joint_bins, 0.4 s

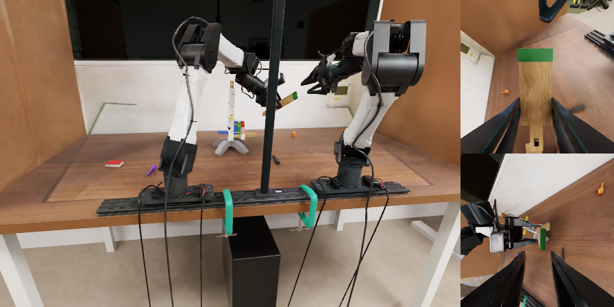R joints -19 55 55 -43 -48 15, 278 -213 290, 70 55 -46, 12 -71 -69, 39. L joints -36 113 96 -33 43 65, 344 -132 223, 0 -83 -56, -90 25 -36, 44. Camera -597 174 378, 93 -11 -36, -12 -99 0

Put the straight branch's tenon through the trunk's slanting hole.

138 131 127 141 137 138 100 127 131 131 129 129 129 82
